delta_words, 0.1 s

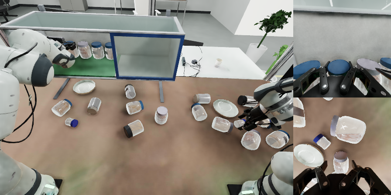R 604 710 501, -29 94 17, -42 3 -91, 88. L -569 467 1039, 9 7 99, 100 0 -9, 70. Camera 822, 2 71 71, 100 -3 0

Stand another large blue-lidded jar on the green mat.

R right 0 L left 1 down 2 near 1 tipaway 0 close 10
